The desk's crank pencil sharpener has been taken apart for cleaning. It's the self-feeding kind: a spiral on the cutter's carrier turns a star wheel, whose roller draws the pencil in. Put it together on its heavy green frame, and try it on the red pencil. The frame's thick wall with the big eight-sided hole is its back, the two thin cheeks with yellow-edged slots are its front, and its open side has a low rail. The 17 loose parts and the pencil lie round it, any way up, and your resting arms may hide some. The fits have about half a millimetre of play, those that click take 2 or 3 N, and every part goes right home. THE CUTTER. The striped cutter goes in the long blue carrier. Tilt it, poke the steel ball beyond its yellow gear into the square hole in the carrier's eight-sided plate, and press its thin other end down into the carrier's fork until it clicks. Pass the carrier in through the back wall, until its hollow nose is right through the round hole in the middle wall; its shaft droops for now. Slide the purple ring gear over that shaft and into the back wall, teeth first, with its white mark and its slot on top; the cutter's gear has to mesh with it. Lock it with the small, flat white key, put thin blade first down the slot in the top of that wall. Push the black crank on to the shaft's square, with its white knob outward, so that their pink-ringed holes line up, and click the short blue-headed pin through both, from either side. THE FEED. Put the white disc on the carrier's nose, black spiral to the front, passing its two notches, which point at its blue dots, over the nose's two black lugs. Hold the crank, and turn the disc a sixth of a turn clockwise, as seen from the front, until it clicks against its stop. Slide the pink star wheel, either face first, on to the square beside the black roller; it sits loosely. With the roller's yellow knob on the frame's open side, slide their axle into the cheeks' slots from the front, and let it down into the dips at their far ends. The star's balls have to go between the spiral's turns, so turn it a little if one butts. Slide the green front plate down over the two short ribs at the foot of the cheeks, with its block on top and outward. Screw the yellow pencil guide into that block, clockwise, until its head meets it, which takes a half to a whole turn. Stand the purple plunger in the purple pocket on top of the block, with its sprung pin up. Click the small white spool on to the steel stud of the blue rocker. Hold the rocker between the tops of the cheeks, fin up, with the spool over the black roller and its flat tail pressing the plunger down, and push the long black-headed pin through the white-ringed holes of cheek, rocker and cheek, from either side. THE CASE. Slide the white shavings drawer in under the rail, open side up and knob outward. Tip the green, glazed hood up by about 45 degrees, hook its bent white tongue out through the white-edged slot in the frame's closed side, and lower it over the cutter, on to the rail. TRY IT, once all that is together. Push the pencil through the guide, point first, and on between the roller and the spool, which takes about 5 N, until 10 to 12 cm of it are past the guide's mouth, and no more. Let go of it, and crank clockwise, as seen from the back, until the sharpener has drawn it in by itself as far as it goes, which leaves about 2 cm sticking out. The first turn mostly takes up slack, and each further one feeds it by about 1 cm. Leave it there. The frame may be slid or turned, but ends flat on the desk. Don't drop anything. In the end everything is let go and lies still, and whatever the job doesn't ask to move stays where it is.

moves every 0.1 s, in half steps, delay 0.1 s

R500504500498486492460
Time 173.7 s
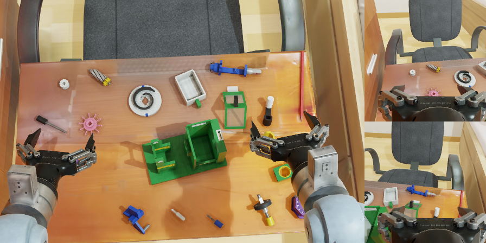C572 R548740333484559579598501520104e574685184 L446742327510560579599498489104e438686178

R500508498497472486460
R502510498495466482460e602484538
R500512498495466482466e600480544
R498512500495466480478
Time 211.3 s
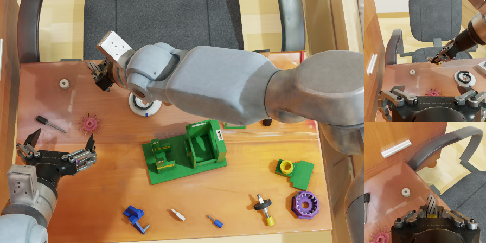C572 R453764367452579537560500580018e558653305 L446742327510560579599498489103e438686178

hold
R520466501502496502490
R538430502504492504490
R560442509508490506490
R560472501510486509490
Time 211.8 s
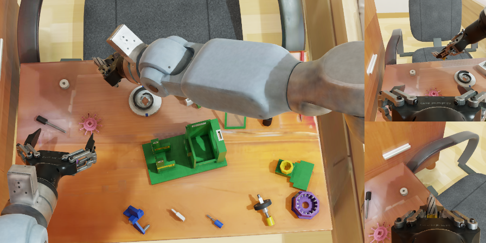C572 R459756368449578537558499582018e566649306 L446742327510560579599498489103e438686178

R570498494508486508490
R546498499504492504490
R544498502506492504490
R550494499508488506490e551498485
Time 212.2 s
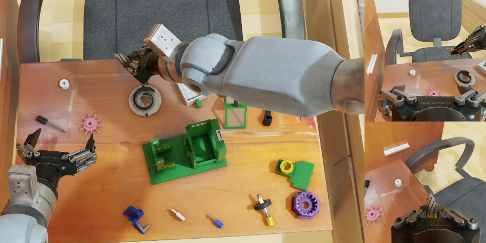C572 R470754368442573536551498586018e579645305 L446742327510560579599498489103e438686178

R584504507508490506490
R550502503504494504490
R544502500506492504490
R554498501508488508490
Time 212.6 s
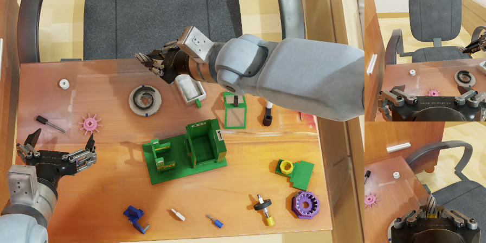C572 R481754368437569535545496589018e588644302 L446742327510560579599498489103e438686178

R586504507508490506490
R556506507506494502490
R548504505506492504490
R556500501508488506490
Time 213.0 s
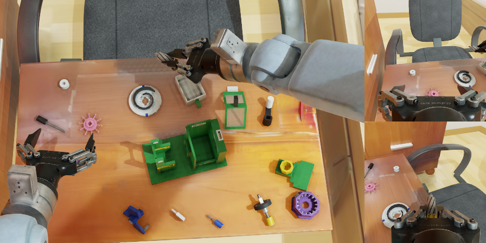C572 R491753369431564533538493592018e594643299 L446742327510560579599498489103e438686178

R588508511508490504490
R558506509506494502490
R552504507506494504490
R560500501508490506490
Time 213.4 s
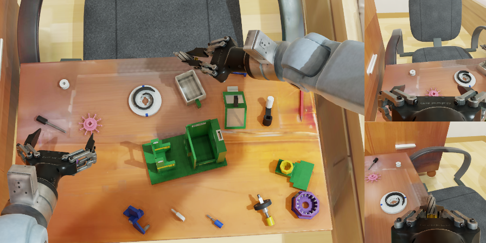C572 R503753369426559531531490594018e599643296 L446742327510560579599498489103e438686178

R588508511510490505490
R558506509506494502490
R554510507506494502490
R560506503508490506490
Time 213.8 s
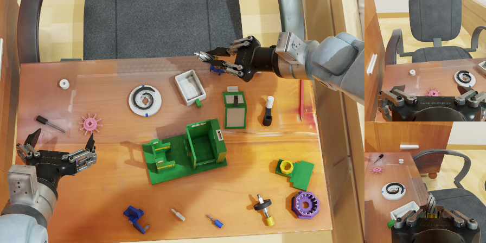C572 R514753369421555528525487596018e601645294 L446742327510560579599498489103e438686178

R576514510508492504490
R557510511506496502490
R530522510504498502490
R512530505
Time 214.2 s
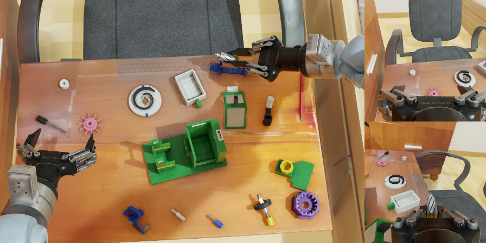C572 R525755370418550526520483596018e601649292 L446742327510560579599498489103e438686178

R510534501500498500490
R516526505
R512520507e483536487
R508518504502500500490e485534485
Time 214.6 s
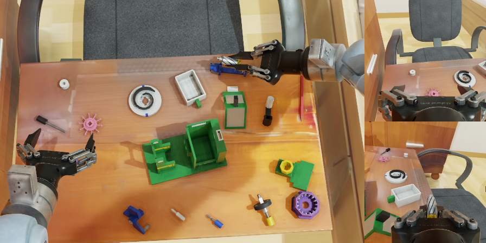C572 R527761370417550525519483597018e596655292 L446742327510560579599498489103e438686178

R506514506
R506516502
R508516502
R506514502502498500490
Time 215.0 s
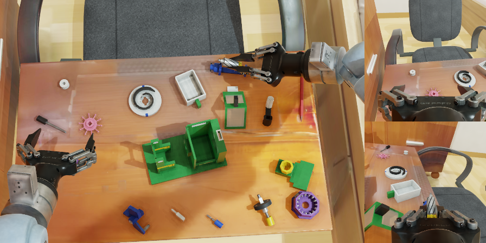C572 R528763370417549525519483597018e593660290 L446742327510560579599498489103e438686178

R504506502
R504504502
R504502502
hold
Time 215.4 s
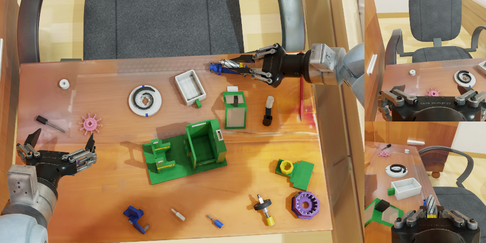C572 R528765370416549525518482597018e590662290 L446742327510560579599498489103e438686178

hold
hold
hold
hold
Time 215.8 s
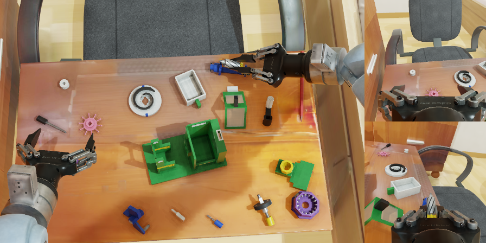C572 R528765371416549525518482597018e590662290 L446742327510560579599498489103e438686178

hold
R500502500
R500506500498500500490
R502508500
R504510502
R504506502
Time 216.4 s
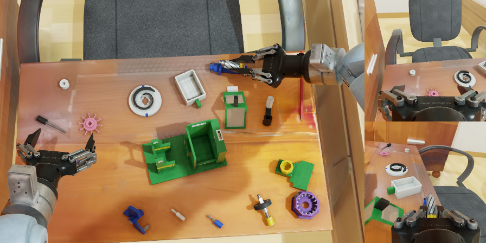C572 R528766370416549524518483597018e588663290 L446742327510560579599498489103e438686178

R502502502e506502496
hold
hold
R504502498
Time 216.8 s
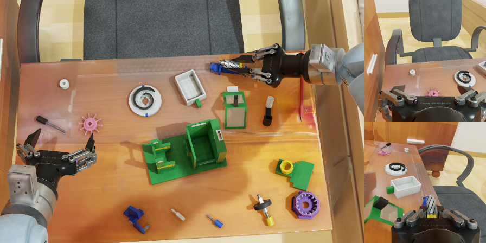C572 R528766371416549524518482597018e587664289 L446742327510560579599498489103e438686178

R504502498
R504502498
hold
hold
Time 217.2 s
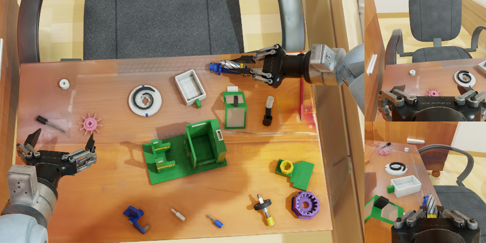C572 R528766371416549524518483597018e588664289 L446742327510560579599498489103e438686178

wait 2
R502500500500502498490
R502500500
R500498500
hold
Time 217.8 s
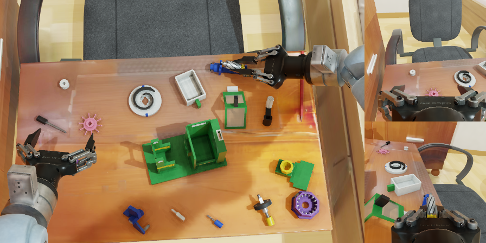C572 R529767370417550525518483597018e589664289 L446742327510560579599498489103e438686178

R502500502500502498490
R504502500
R504500500500500498490
hold
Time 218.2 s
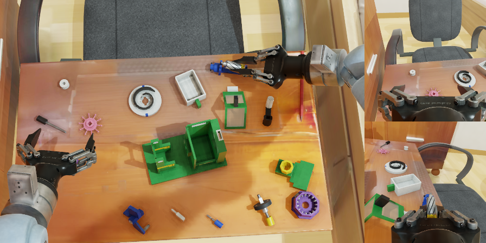C572 R529767370417550525519483597018e590663289 L446742327510560579599498489103e438686178

R502500502500500496490
R502502500e515502491
R502500500e515504489
R502498500
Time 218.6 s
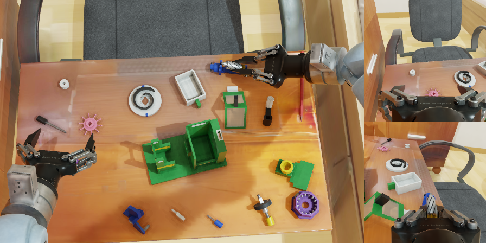C572 R530767370418552524517482597018e590663289 L446742327510560579599498489103e438686178

R504502498
R506502502500500496490
R506502502
R506502502500500494490
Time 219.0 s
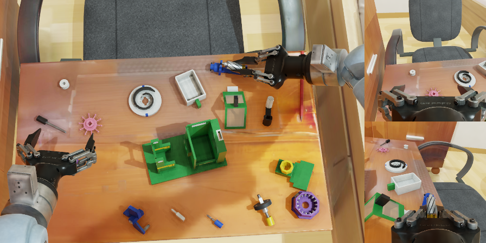C572 R530767370418552525519483597018e591663288 L446742327510560579599498489103e438686178

R506502500
R506502498500498494490
R504502498
Re507506490
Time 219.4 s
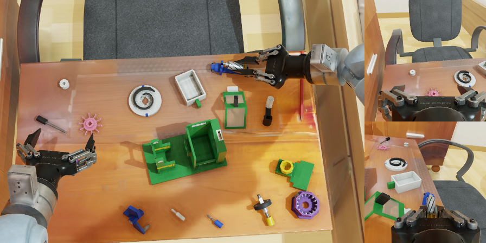C572 R531767370419554525518483597018e593662288 L446742327510560579599498489103e438686178

Re505508490
R504500502
R504500502
hold
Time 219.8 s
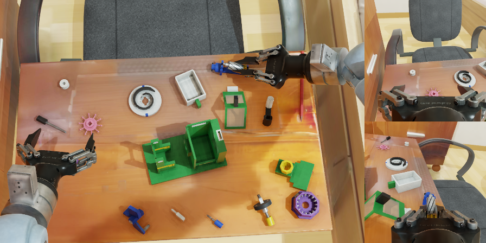C572 R531767370420554525518482597018e593663287 L446742327510560579599498489103e438686178

hold
hold
hold
hold
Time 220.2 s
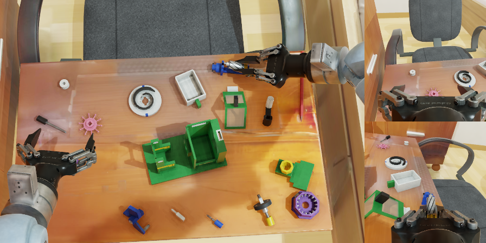C572 R531767370420555525518482597018e594663287 L446742327510560579599498489103e438686178

hold
R498502498498500496490
R498502496498498494490
R498502496498498492490
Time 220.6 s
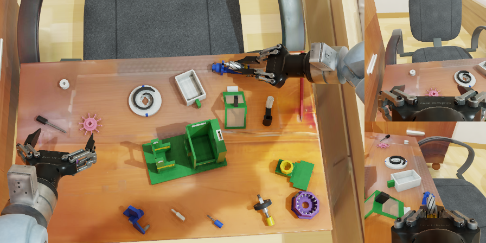C572 R531767370421556524517482597018e594662287 L446742327510560579599498489103e438686178

R500502498499498490490
R500502500499498490490
R500502500501500490490
R498504498501500490490
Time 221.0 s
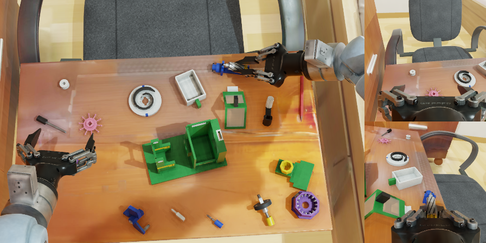C572 R531768370424561523515482597018e597659288 L446742327510560579599498489103e438686178

R498504496499498490490
R498504498499498490490
R500502500499500488490
R500504500499500488490
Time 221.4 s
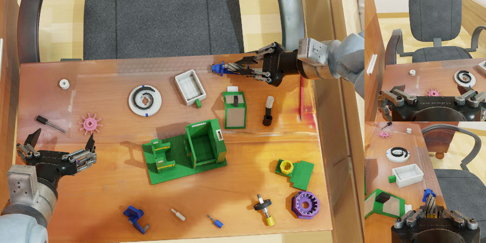C572 R531769370429566522514482597018e599657289 L446742327510560579599498489103e438686178

R500502498499500490490e510492499
R500502498500500494490
hold
R502504498
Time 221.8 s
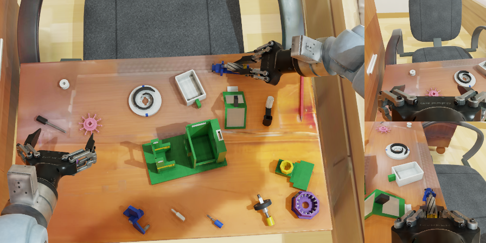C572 R531769370432570522513481597018e600655289 L446742327510560579599498489103e438686178

R502504498
R502504498
R502504498
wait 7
R502502498498500500514
R502502498498500500513
R500502500500500500511
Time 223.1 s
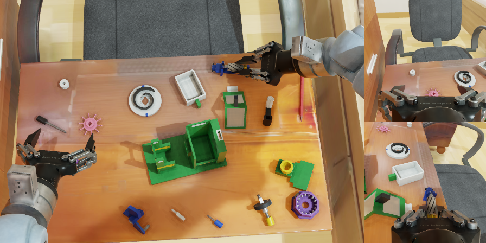C572 R531769370432570522513482597023e600655289 L446742327510560579599498489103e438686178

R496496504
R496496502
R496498502
R496498502
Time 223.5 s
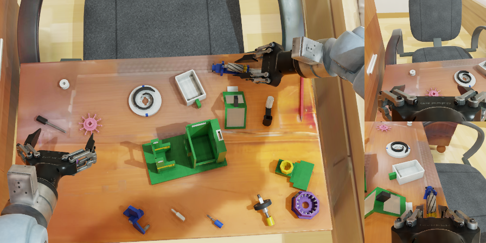C572 R532769370433570522513482597030e600655288 L446742327510560579599498489103e438686178

hold
hold
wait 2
R514488497
R524476493
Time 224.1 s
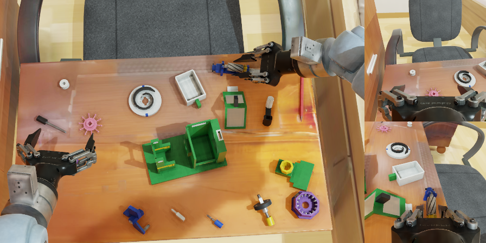C572 R531769370432570522512481597030e601655288 L446742327510560579599498489103e438686178

R533466492
R527460487
R523434489494500496495
R520412493490500491495
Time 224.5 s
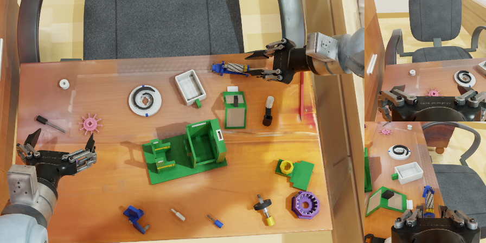C572 R538762368433571522513482598029e608649286 L446742327510560579599498489103e438686178

R520406503489498487500
R526422499483498483500
R534484500481498481500
R534530502485498483500
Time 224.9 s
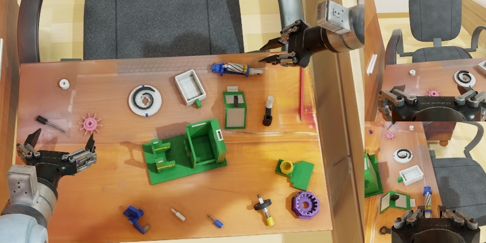C572 R544747368441580513511492599026e614638286 L446742327510560579599498489103e438686178

R528548498487500485500
R522540501493502490500
R514538501496500494500
R508538496
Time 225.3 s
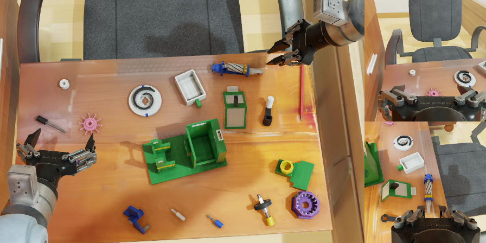C572 R548754368448585507510498599026e609639291 L446742327510560579599498489103e438686178

R508530496496500498500
R508524498
R504520500498502498500
R504520498
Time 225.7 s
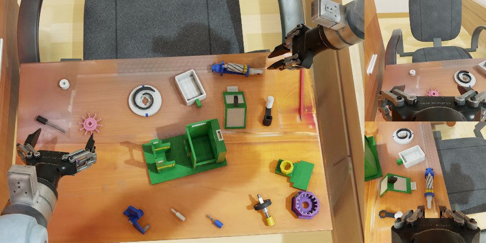C572 R550759368449586506510500599026e606642292 L446742327510560579599498489103e438686178

R502518498498500498500
R504518498
R502516498
R504512496
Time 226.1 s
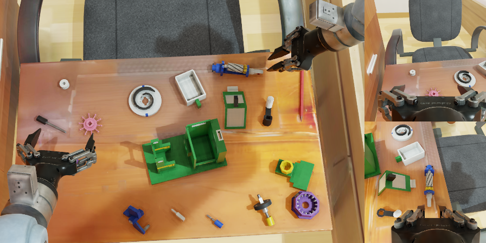C572 R550762368450586505510500599026e604643293 L446742327510560579599498489103e438686178

R500506496
R498502498
R498502498
R498502496
R498502496
hold
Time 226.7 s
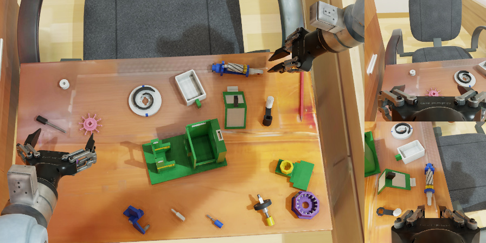C572 R550763368450586505510500599026e604644293 L446742327510560579599498489103e438686178

hold
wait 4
R490522501
R480542503
R474546503
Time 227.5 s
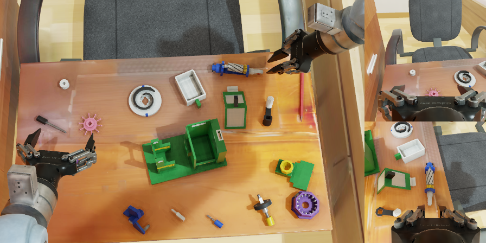C572 R549766368450586505510500599026e602645293 L446742327510560579599498489103e438686178

R480536505
R492524508
R492516506
R496506506500502500475
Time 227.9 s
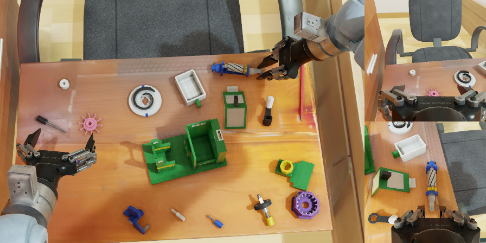C572 R545772368450587504510501599026e596650295 L446742327510560579599498489103e438686178

R496500504500502500475
R498498504500500500484
R498498502500500500492
R498498502500500500492
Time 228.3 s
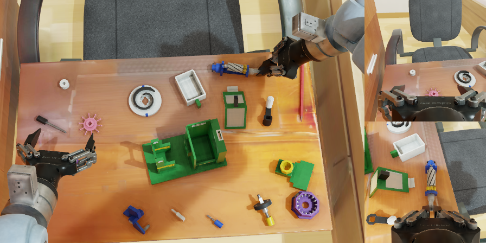C572 R545773368450587505511501599009e595650295 L446742327510560579599498489103e438686178

R498498502500500500492
R498480502
R498464502
R500452504
R498452502
R496470500
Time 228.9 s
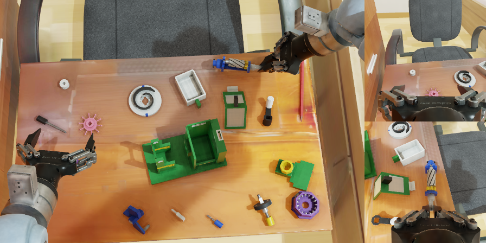C572 R545767368451587505511501599009e599647294 L446742327510560579599498489103e438686178

R496488500
hold
hold
hold
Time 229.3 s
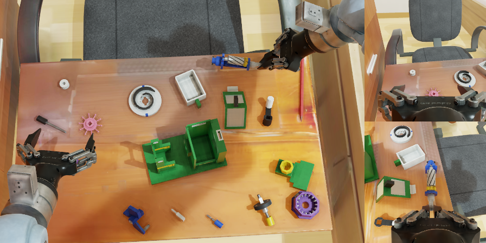C572 R545764368450587505511501599009e602644294 L446742327510560579599498489103e438686178

R515460483500494500492
R530420464500488500492
R539402452502484500492
R529410440502480502492
